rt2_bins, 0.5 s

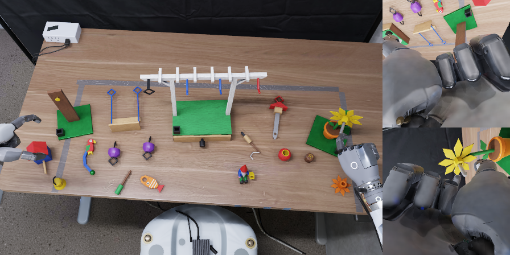R 459 -444 176, 79 -36 -49, -61 -50 -61, 35, tips -48 -143 236, -44 -185 236, -20 -146 137, 1 -146 132, 19 -154 122. L 370 471 279, 16 -51 -85, 93 37 -5, 96, tips -48 118 233, -51 231 232, -8 146 136, 12 148 131, 31 153 121. Camera 26 25 1133, 43 2 -90, 5 -100 0

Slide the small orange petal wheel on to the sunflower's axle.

0 111 119 121 173 172 105 154 128 128 128 128 128 128 128 128 128 128 128 128 128 128 128 128 128 128 128 128 128 0 128 128 128 128 128 128 128 128 128 128 128 128 128 128 128
